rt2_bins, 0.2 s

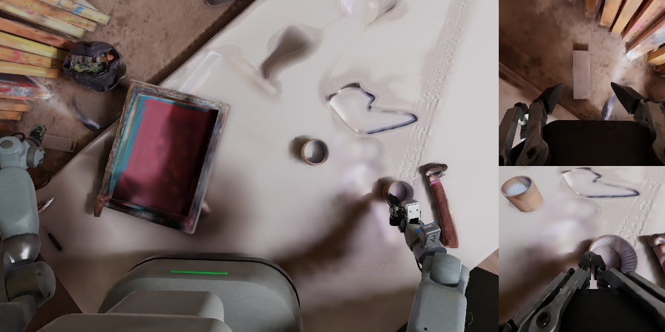R 246 -583 111, 62 17 -77, 26 -96 0, 5. L 428 604 105, 22 38 -90, 97 -17 17, 87. Camera 299 -198 1147, 4 7 -100, 0 -100 -7

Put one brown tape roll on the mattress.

0 128 130 141 128 128 128 255 128 128 126 128 128 128 37
